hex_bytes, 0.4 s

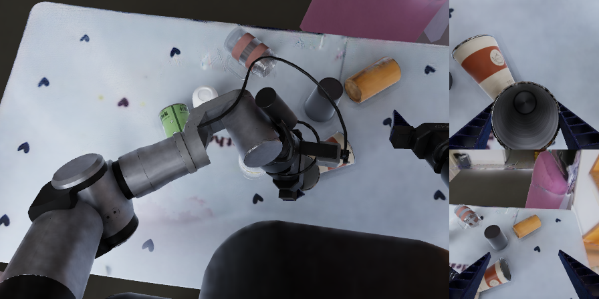R 358 642 276, -1 57 82, 100 1 0, 103. L 172 828 212, 53 85 -8, -14 -1 -99, 80. Camera 911, 0 95 31, 100 0 0

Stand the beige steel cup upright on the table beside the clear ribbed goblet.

8008008008008008000007FA7F87FF7F88048028F1
